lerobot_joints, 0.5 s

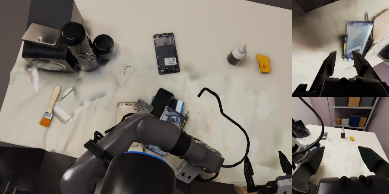R joints 12 -15 -73 -40 24 49 79, 163 -280 197, 90 34 -26, 34 -94 -4, 82. L joints -104 -15 -101 20 3 3 -86, 159 -94 63, 20 33 -92, 21 91 37, 40. Camera 102 9 965, 18 4 -98, 23 -97 0
{"right_j1.pos": 12.4, "right_j2.pos": -15.0, "right_j3.pos": -72.8, "right_j4.pos": -40.0, "right_j5.pos": 23.7, "right_j6.pos": 48.6, "right_j7.pos": 79.1, "right_grip.pos": 100, "left_j1.pos": -104.1, "left_j2.pos": -15.3, "left_j3.pos": -100.6, "left_j4.pos": 20.4, "left_j5.pos": 3.1, "left_j6.pos": 2.5, "left_j7.pos": -86.2, "left_grip.pos": 49}

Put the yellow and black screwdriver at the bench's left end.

{"right_j1.pos": 12.4, "right_j2.pos": -15.0, "right_j3.pos": -72.8, "right_j4.pos": -40.0, "right_j5.pos": 23.7, "right_j6.pos": 48.6, "right_j7.pos": 79.1, "right_grip.pos": 100, "left_j1.pos": -107.7, "left_j2.pos": -16.2, "left_j3.pos": -106.2, "left_j4.pos": 20.9, "left_j5.pos": -3.1, "left_j6.pos": 2.6, "left_j7.pos": -80.3, "left_grip.pos": 27}
